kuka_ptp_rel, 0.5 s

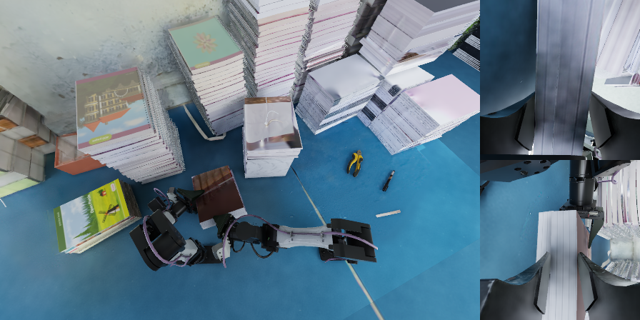R joints 82 111 64 27 2 -60, 117 225 120, 18 92 -35, 54 21 81, 37. L joints 42 90 20 6 70 -40, 247 306 57, 74 -60 -31, 38 -1 93, 62. Camera -7 116 921, 45 1 -89, -2 -100 -2

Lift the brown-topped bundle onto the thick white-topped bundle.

R: PTP_REL {A1 0.10, A2 0.01, A3 -0.19, A4 0.20, A5 0.13, A6 0.04}
R: GRIP(0.0)
L: PTP_REL {A1 -0.07, A2 -0.20, A3 -0.23, A4 0.44, A5 -0.26, A6 -0.31}
L: GRIP(22.0)
